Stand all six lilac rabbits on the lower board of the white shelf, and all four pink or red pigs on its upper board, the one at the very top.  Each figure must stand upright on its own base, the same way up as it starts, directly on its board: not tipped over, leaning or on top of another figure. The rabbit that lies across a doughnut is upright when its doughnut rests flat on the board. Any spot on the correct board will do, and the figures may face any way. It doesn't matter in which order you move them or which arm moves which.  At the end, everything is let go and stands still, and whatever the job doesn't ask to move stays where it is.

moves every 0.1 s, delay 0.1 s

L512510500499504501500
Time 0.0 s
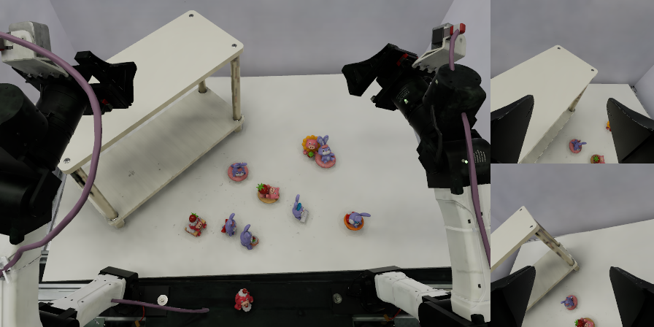C559 R559621375473512596587546519083 L446600359519492598594472480084

L525519501499507502500
L541532502498512504500
L549536503500513505500
L550533501503512505500
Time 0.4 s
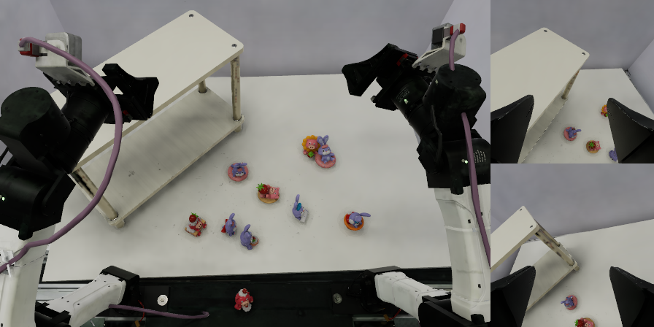C559 R559621375473512596587546519083 L456611359530501595592473471084

L550529500505510504500
L549526499506509503500
L549525499507508502500
L548526498507508501500
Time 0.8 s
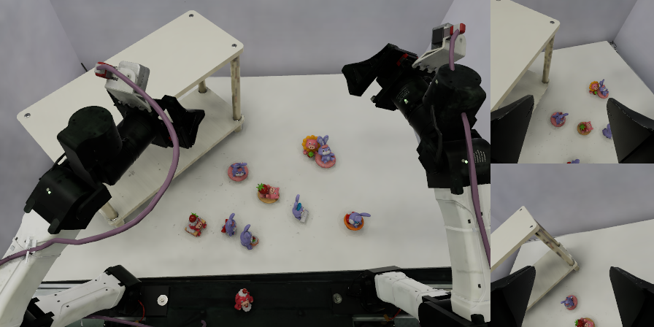C559 R559621375473512596587546519083 L475627358547507588587478456084

L548526496507507501500
L549526495507507500500
L551527495507507500500
L552530494506507500500
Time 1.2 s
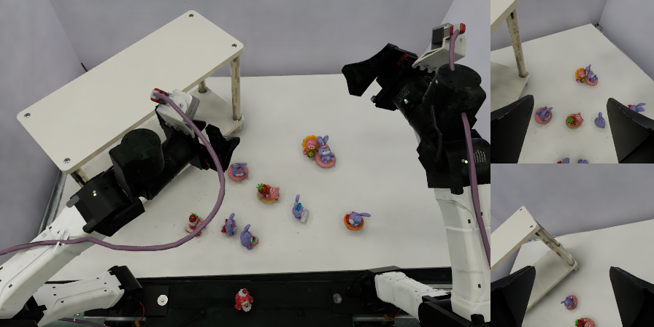C559 R559621375473512596587546519083 L492641354558510581581483444084

L552531493506507500500
L551530490506506499500
L551530489506506499500
L550530487506506498500
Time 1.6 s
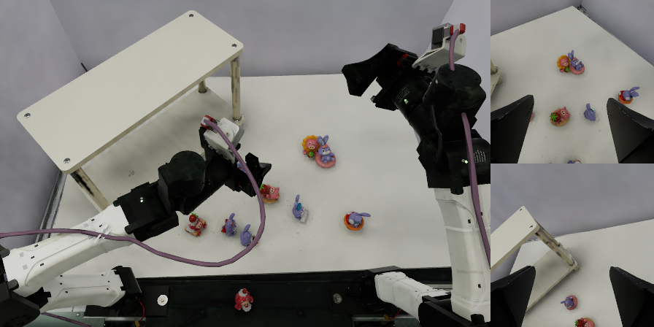C559 R559621375473512596587546519083 L509657350566513574575487435084

L550530486506506498500
L549531485506506497500
L549531484506507497500
L547531484506506496500
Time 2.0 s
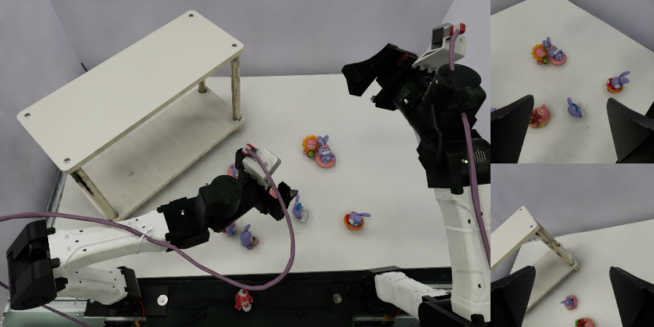C559 R559621375473512596587546519083 L525673344573516566568491427084

L546530484506506496500
L541525485506505495500
L537521487506505495500
L531515490506504494500
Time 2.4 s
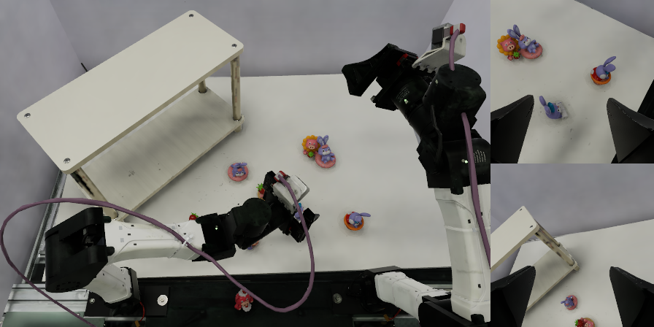C559 R559621375473512596587546519083 L539688337578518559561495421084

L528512492506503494500
L525510493505503494500
L523508494505503494500
L522505495505503494500
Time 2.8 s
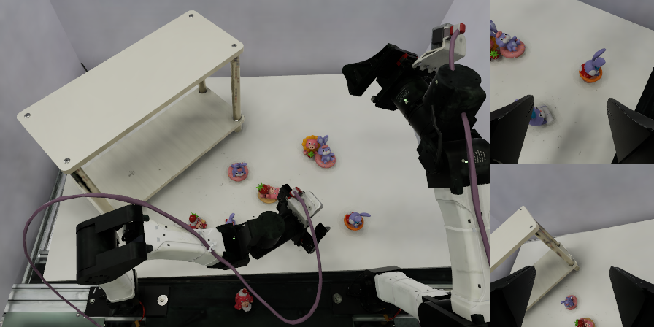C559 R559621375473512596587546519083 L547699334581517556557497418084

L521502495505503494500
L521500495504504494500
L522497496504504493500
L522493497504504493500
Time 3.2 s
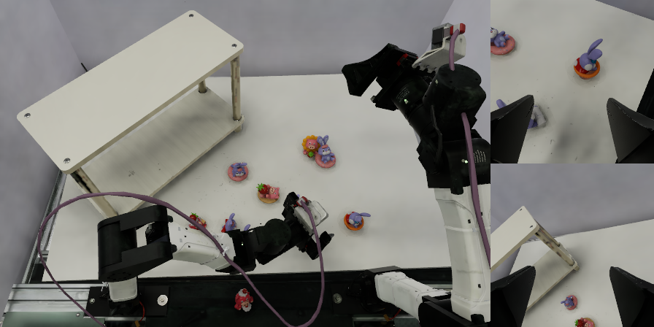C559 R559621375473512595587546519083 L550705334582517555556499417084

L522491497504503492500
L521490497504503493500
L520489497504503493500
L519490499504503493500
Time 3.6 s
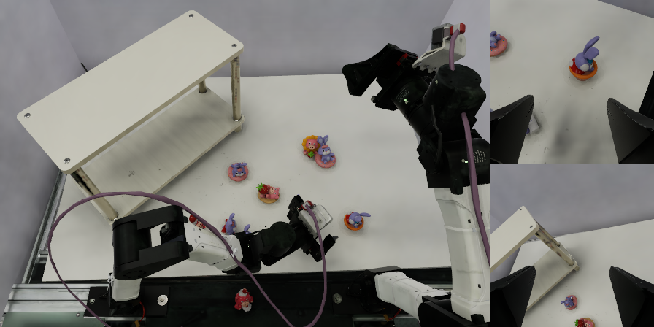C559 R559621375473512595587546519083 L554709333583516554554500416084

L518490500504503493500
L518491500504503493500
L518491501504503494500
L518491501503503493500
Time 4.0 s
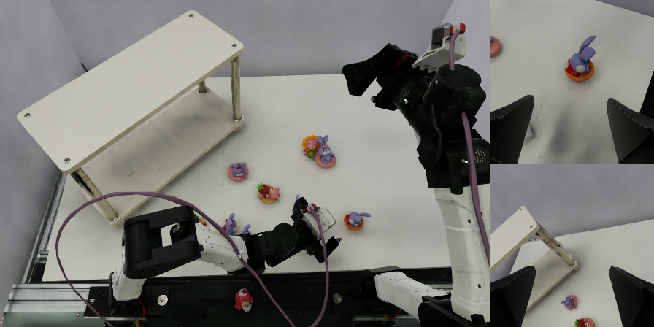C559 R559621375473512595587546519083 L557711333584515552553501415084

L518491502503503493500
L514489502503503494500
L511487501503502494500
L510483501503502494500
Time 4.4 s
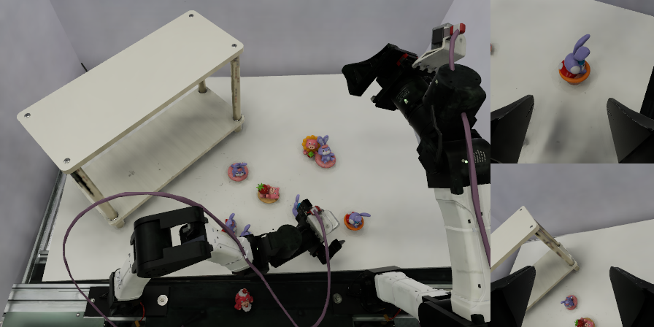C559 R559621375473512595587546519083 L559714333586514550550501414084

L509482501503501494500
L509483501503501494500
L508484501502501495500
L507486501502500495500
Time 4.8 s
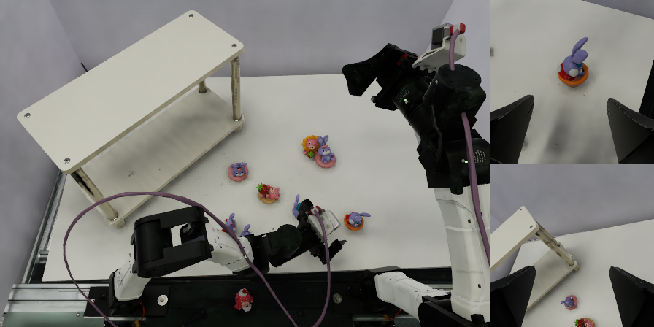C559 R559621375473512595587546519083 L560712333586512550550501413084

L504492501501500497500
L502497500
hold
L500502500
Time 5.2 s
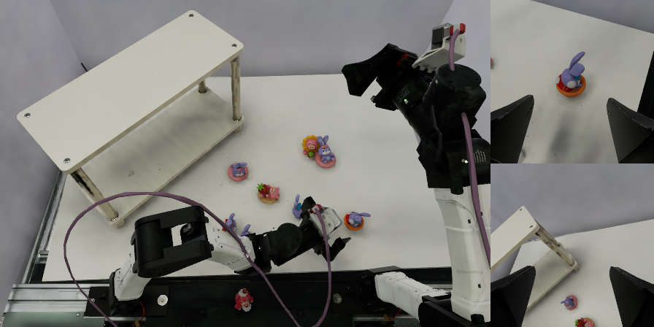C559 R559621375473512595587546519083 L562709333587508549550500413084

L499502500
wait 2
L508509505
L517517510
L527525515
L529529519500499500500
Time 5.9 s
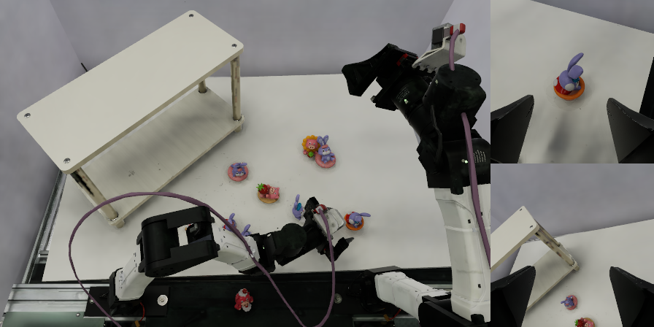C559 R559621375473512595587546519083 L565712334587508549550500413084

L525523518
L525519517
L526518516
L525516516
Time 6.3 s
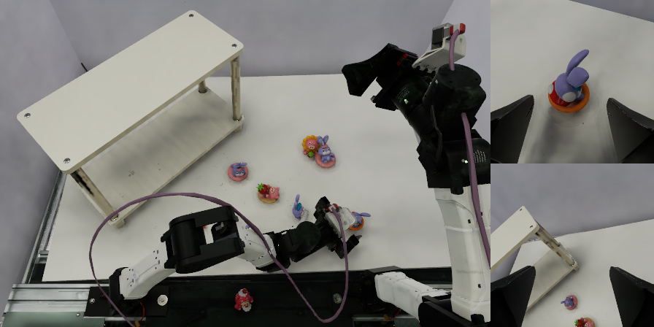C559 R559621375473512595587546519083 L574721340586509550551500414084

L521518515
L514516512
L511511509
L506506505
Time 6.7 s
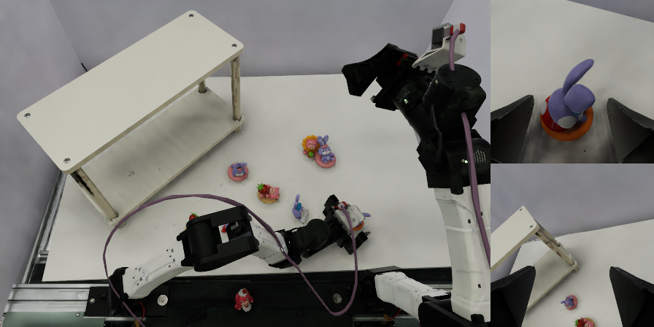C559 R559621375473512595587546519083 L581727344586507551551500414084

L503504503
L500503503
L499503502
L499504502
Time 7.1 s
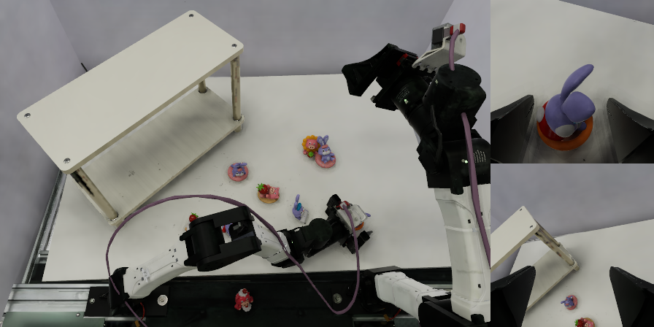C559 R559621375473512595587546519083 L582727344586506550550500414084

L499505503
L499505503
L499504502
L499504501500499502460
L499502499500499501460
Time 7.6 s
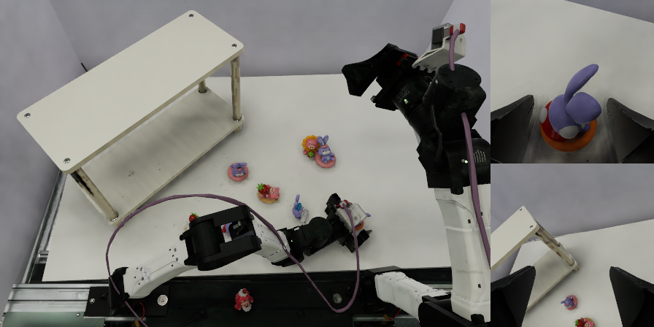C559 R559621375473512595587546519083 L582727345586507550551500414079

L500501499500499501460
L500500498500500500460
L500500498500500500460
L500500499500500500460
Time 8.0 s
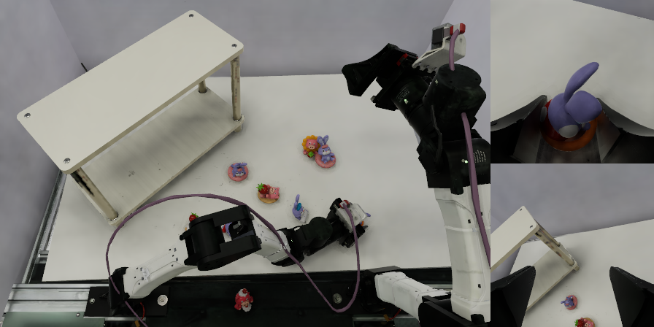C559 R559621375473512595587546519083 L582728345586508550550500414053

L499490499
L498480499
L498462499
L497444499
L497429499
L497417500501499496490
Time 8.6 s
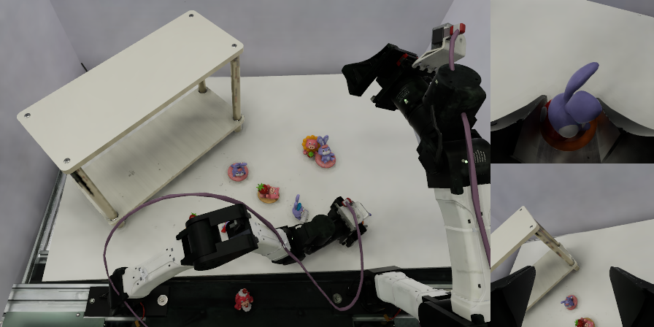C559 R559621375473512595587546519083 L582724345586512550550501414053

L498434500501500496490
L498456500501499497490
L499475501
L498484500
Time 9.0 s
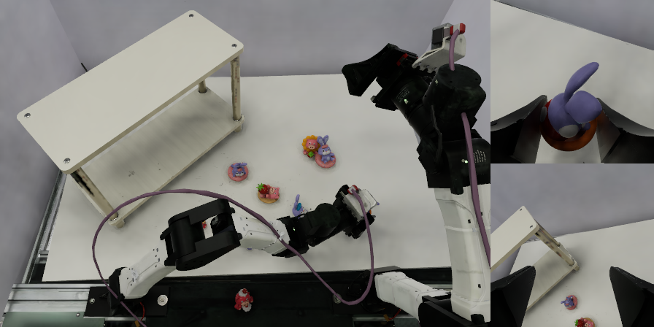C559 R559621375473512595587546519083 L582710345586510550550501414053

L499481501501499497490
L499478501501499496490
L499478501501499495490
L499479501501499495490
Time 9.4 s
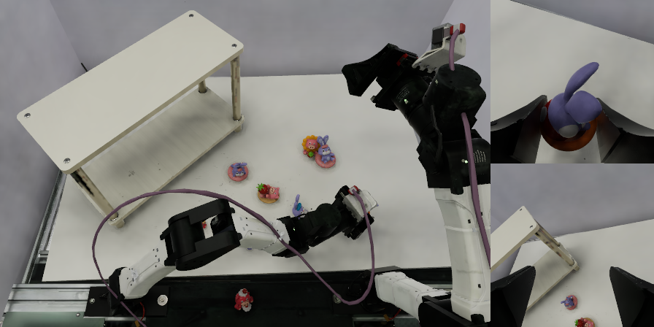C559 R559621375473512595587546519083 L581710345586512550550501414053

L500481501501499496490
L500488501
L500496501
hold
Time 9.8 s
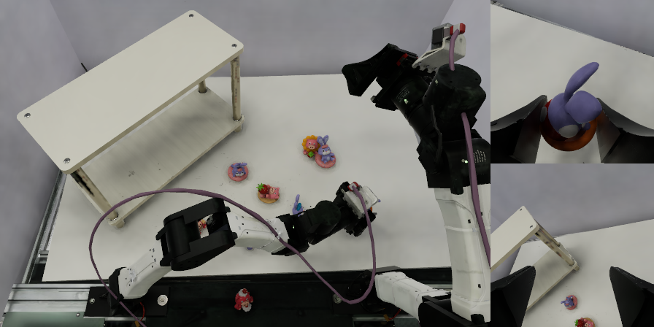C559 R559621375473512595587546519083 L581705345586508551551501414053

L500502500
L501502500
L501502500
L501502500
L501502500
L500503500
L500503500
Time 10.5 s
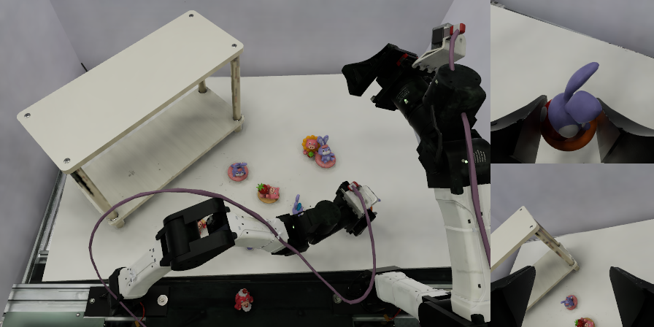C559 R559621375473512595587546519083 L581705345586508551551500414053

L500503500
L500504500
L500504500
L500504500
L490503514500498501490
L481502527500496501490
L467500543500493501490
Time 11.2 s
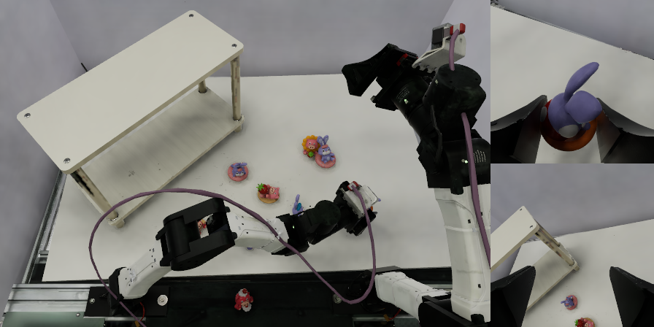C559 R559621375473512595587546519083 L581704346585507552552500414053

L454499556500490501490
L446491560500490500490
L445481556501490498490
L445478549502491497490
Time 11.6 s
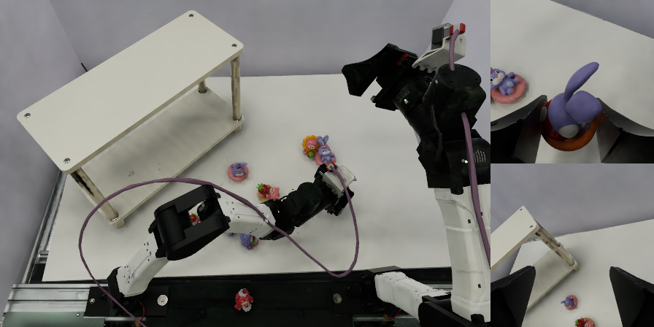C559 R559621375473512595587546519083 L567708364577511562562501422053

L445480544502492497490
L443486540501493498490
L440491539501492499490
L437492536501492499490
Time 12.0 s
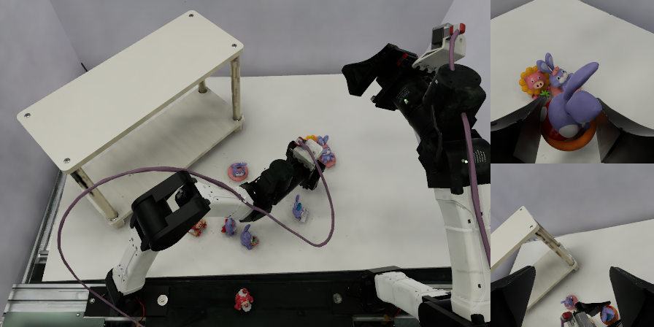C559 R559621375473512595587546519083 L549704380569509572572501431053

L436491533501492499490
L435489529502492499490
L434487528502492499490
L433487524502491499490
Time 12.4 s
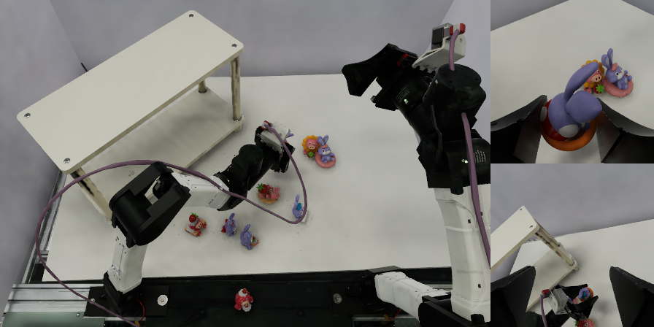C559 R559621375473512595587546519083 L527703392559509580581500441053

L432488521503491499490
L430492515502491500490
L429497511501491500490
L428503506500491501490
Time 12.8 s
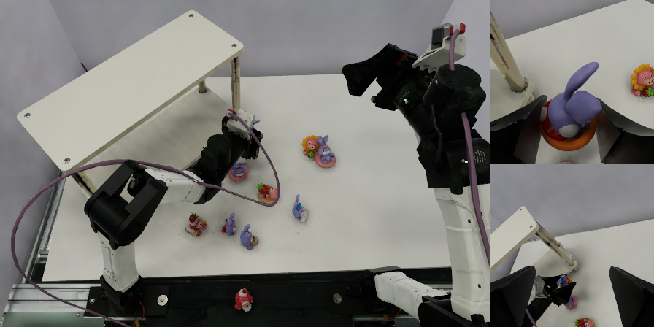C559 R559621375473512595587546519083 L504701401547508588588500453053

L429508502499492502490
L429509496499492502490
L429508493499491502490
L429504490501490501490
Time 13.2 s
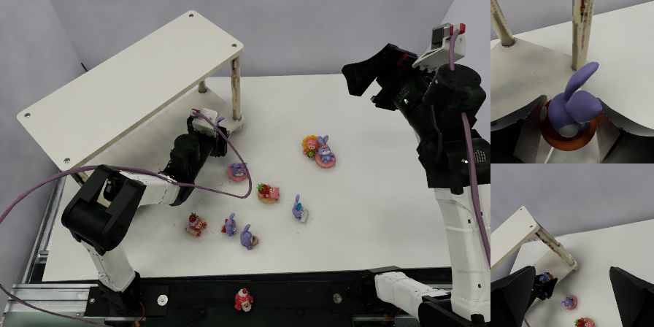C559 R559621375473512595587546519083 L480703403534510593594500466053

L430500489502490500490
L431499485503489500490
L431499482503489500490
L440500479502490501490
